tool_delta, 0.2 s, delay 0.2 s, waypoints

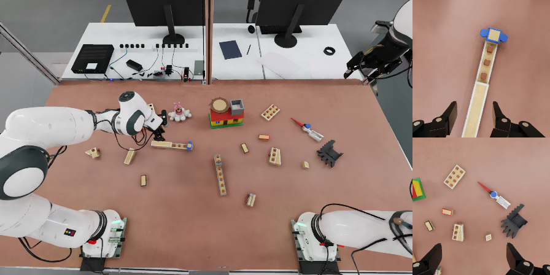R 579 524 512, -5 100 3, 99 5 -13, 88. L -257 914 464, 21 98 -2, 16 -6 -99, 51. Camera 1046, -1 90 44, 100 1 0

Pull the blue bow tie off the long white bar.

L524511580500506528501
